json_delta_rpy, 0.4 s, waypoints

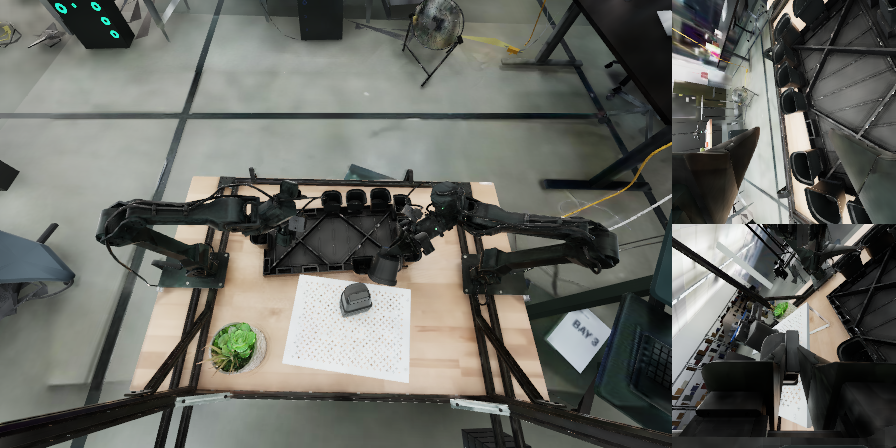R -5 -118 261, -45 84 -30, 62 5 -79, 11. L 139 132 211, 57 -49 -66, -69 15 -71, 79. Camera -257 21 941, 43 1 -90, 2 -100 0

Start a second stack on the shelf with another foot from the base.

{"right": {"position": {"x": -109.8, "y": -12.3, "z": 0.0}, "rotation": {"roll": -7.4, "pitch": -31.7, "yaw": 22.0}, "grip": 0.00}, "left": {"position": {"x": 68.9, "y": 51.5, "z": -60.0}, "rotation": {"roll": 16.6, "pitch": 24.7, "yaw": 18.2}, "grip": 1.00}}
